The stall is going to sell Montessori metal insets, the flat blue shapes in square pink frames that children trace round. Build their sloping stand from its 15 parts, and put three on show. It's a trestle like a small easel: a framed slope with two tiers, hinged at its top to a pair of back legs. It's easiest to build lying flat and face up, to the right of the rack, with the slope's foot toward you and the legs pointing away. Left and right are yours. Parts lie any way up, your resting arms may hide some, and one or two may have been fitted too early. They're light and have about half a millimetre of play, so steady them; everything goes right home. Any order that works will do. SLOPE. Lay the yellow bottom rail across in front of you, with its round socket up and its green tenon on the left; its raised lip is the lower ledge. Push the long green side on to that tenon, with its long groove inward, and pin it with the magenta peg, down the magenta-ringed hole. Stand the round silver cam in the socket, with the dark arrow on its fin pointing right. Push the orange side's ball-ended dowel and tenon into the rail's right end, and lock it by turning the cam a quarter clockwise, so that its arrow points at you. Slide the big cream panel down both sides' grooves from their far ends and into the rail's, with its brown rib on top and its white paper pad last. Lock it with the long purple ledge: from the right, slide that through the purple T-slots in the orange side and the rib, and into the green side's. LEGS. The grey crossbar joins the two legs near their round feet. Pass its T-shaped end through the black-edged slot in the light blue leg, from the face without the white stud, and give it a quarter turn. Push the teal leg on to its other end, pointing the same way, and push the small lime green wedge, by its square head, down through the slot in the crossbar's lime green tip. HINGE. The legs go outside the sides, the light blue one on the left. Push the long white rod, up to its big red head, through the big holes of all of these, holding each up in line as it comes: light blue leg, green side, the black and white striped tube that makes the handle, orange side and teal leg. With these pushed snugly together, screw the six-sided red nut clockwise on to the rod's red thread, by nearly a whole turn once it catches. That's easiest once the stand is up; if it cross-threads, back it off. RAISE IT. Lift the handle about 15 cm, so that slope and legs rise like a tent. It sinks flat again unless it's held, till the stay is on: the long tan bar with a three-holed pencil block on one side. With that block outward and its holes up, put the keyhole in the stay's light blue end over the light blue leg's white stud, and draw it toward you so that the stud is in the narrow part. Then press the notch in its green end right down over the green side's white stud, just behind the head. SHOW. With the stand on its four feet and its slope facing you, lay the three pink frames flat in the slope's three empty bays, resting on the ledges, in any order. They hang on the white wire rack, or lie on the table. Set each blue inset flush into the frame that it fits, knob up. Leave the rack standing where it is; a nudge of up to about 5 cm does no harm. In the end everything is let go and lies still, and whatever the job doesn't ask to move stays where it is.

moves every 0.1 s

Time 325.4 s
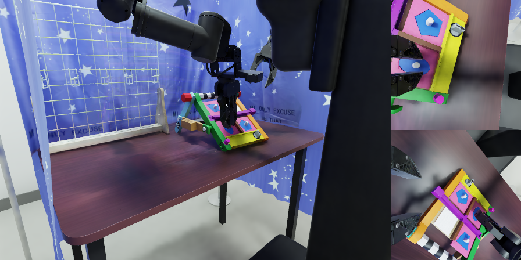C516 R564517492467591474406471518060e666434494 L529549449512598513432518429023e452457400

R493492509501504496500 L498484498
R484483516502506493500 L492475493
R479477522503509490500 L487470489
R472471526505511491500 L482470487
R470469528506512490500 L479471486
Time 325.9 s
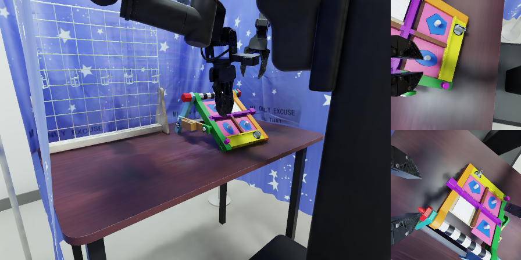C516 R557509502481597483407487533060e657439503 L524537444512598513431518429023e448450392

R471470526505511491500 L484480490e493480476
R471472524505510493500 L491488495e496487487
R479479519505508495500 L496496497
R484485512503505497500 L499499498
R493494505501502498500
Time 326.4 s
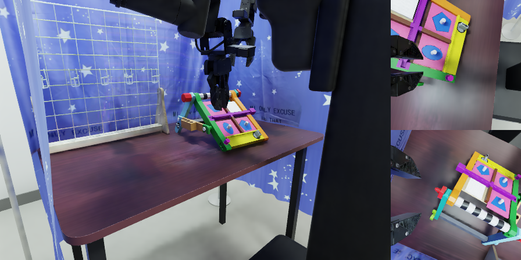C516 R548498512490599492411495546060e639443514 L520532442512598514431518429023e446445385

R497498502
hold
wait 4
Re501485501
Re502470501
R501498503e502463500
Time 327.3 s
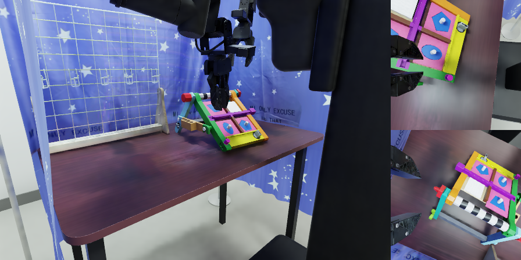C516 R547499512491599491411496545060e638437514 L520532442512598514432518429023e446445385

R501498503e501461498
R500498502e500459496
R499498500e499456494
Re498451492
Re496443489
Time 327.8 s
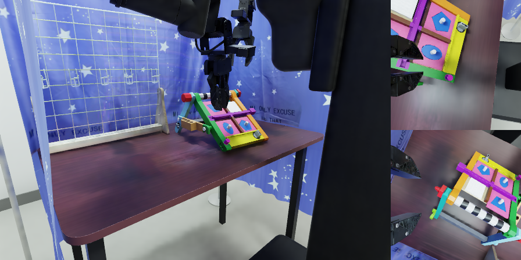C516 R547498512491599492410496544060e637426514 L520532442512598514432518429023e446445385

R502499502e493435486
R503499503500503501500e491428482
R504499505500504501500e488421478
R506498508500505501500e485415473
R507497510500506501500e483410468
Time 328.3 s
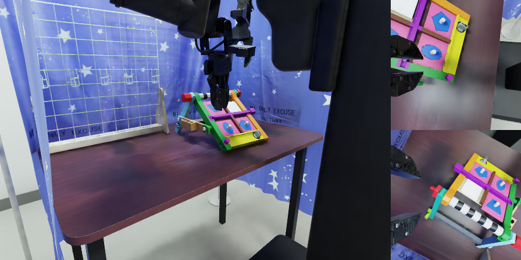C516 R545499509492599491408497540060e634416513 L520532442512598514432518429023e446445385

R509496513501508501500e480406463
R510494516501509502500e477403458
R511493519501510502500e474401452
R512491523502512502500e470400447
R513490526502513503500e467400442
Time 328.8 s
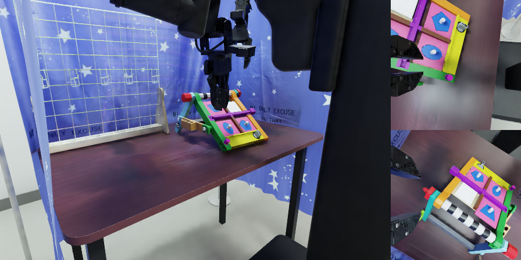C516 R544501504495599488406499534060e627404510 L520532442512598514432518429023e446445385

R513488530503515503500e464402438
R513486533503516504500e461405434
R513483536504517505500e458409430
R512481539505518505500e455414427
R511479542506519506500e453420425
